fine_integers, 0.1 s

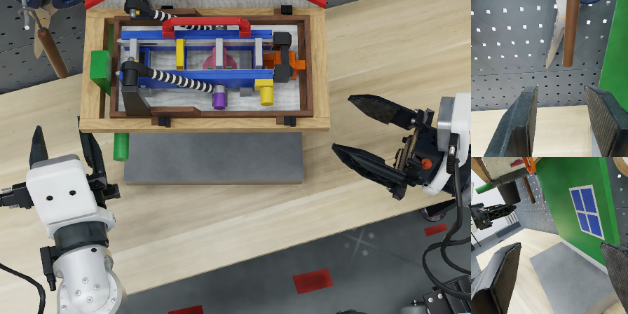R 288 -109 153, 60 80 10, 77 -54 -35, 66. L 348 184 175, 99 4 -14, 3 -100 -7, 37. Camera 116 59 791, 26 -6 -96, -24 -97 0
28809,-10888,15284,-16007,-4699,-14721,6588,34787,18414,17490,-23170,352,-20195,3657

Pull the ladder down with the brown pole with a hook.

28062,-10757,13883,-16164,-3983,-14800,6681,34762,18399,17506,-23169,356,-20206,3576
